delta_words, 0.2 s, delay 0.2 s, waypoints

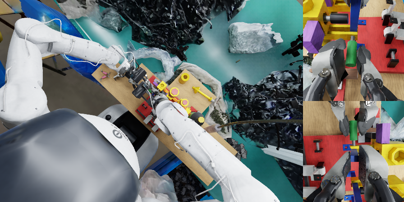R 11 777 97, -26 85 46, 68 -17 71, 10. L -12 831 129, 74 25 -63, -66 6 -75, 13. Camera 985, 0 100 8, 100 0 0

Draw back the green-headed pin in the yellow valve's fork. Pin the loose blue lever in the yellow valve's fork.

R right 1 down 1 near 1 tipaway 0 close 10 L left 1 down 1 away 2 tipaway 0 close 13
